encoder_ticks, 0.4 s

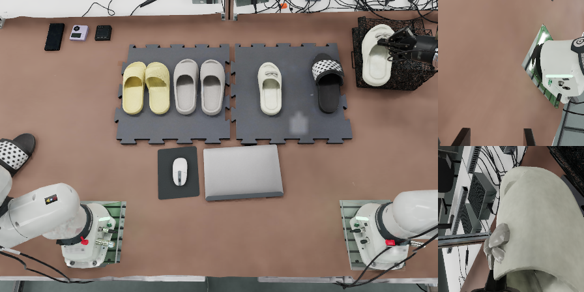R joints -5 -8 -5 -141 90 140 -35, 579 -520 293, 66 54 -52, -38 -36 -85, 4. L joints 25 27 34 -107 -8 82 113, 227 861 186, -45 -59 -67, -57 -39 72, 51. Camera -44 24 1036, 32 2 -95, 0 -100 -2
1996,1960,1994,441,3067,3639,1654,4,2333,2360,2434,836,1956,2980,3328,51

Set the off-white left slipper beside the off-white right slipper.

2043,2013,2044,491,3169,3699,1603,0,2406,2419,2443,891,1887,2950,3336,51
